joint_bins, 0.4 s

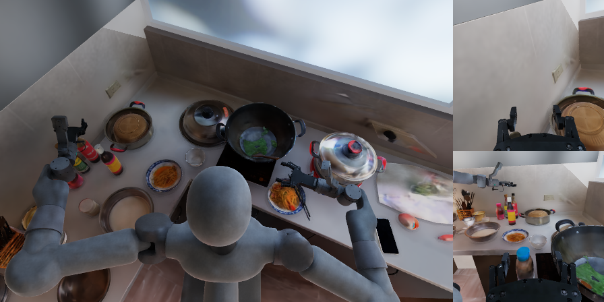R joints -62 63 55 -117 76 -2 67, 295 -216 293, 31 95 0, 95 -31 0, 70. L joints -47 114 62 -96 -93 -5 2, 439 665 336, 94 32 -14, 29 -93 -21, 58. Camera -130 -17 1145, 51 3 -86, 7 -100 1

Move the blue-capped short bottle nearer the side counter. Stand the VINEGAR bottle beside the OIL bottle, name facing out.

128 128 128 128 128 128 128 255 128 123 126 173 127 137 38 213
